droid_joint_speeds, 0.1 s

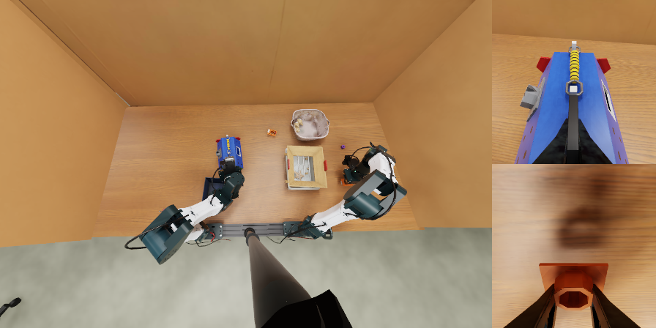R joints -43 111 78 -61 9 -45, 220 -498 56, -16 -7 -98, 4 -100 6, 28. L joints -45 80 23 30 -47 -20, 319 107 130, 94 9 -32, 10 -100 1, 6. Camera 19 35 896, 35 -1 -94, -2 -100 0

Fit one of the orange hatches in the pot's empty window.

[0.27, -0.22, 0.16, 0.13, -0.22, -0.05, 1.00, -0.01, 0.02, 0.03, -0.05, -0.06, -0.04, 1.00]
